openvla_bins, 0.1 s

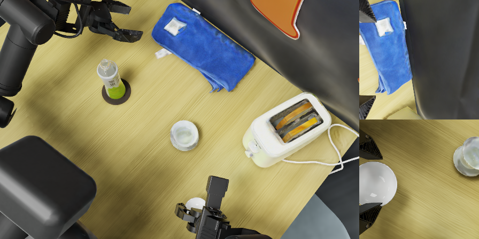R 48 262 1084, -15 1 99, 96 25 14, 73. L -113 -282 1106, 83 -1 56, 37 77 -52, 108. Camera 1197, 0 -31 -95

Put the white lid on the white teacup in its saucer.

128 121 124 133 123 130 146 129 132 123 124 132 130 255
